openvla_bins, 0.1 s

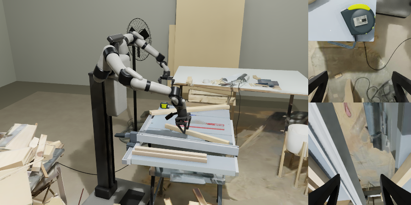R 187 163 1654, 20 95 24, 43 -31 85, 55. L 101 -129 2297, -3 98 18, -98 -7 19, 89. Camera 819, 0 -94 -34

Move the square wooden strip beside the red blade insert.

134 126 137 128 131 129 160 128 128 128 128 128 128 255
